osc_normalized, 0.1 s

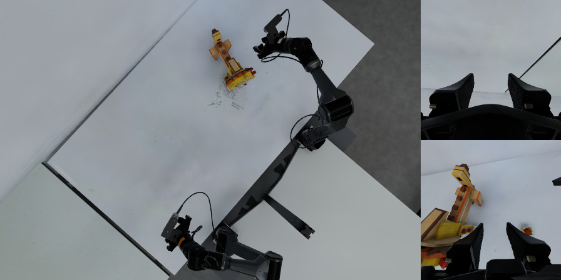R 427 -412 150, 57 11 -81, -3 -99 -15, 47. L 214 367 170, 56 10 -82, -18 98 0, 56. Camera 284 52 1340, 3 -3 -100, -75 -66 0

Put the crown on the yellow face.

[-0.016, -0.045, -0.040, -0.010, -0.028, 0.020, 0.03, 0.000, 0.000, 0.000, 0.000, 0.000, 0.000, -0.13]
